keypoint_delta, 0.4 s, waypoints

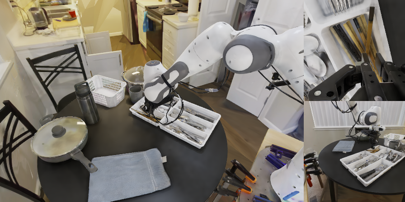R -16 723 761, -5 100 4, -82 -2 -57, 17. Camera 785, -1 63 77, 100 1 0

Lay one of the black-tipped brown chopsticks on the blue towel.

R497512502507499500506500501
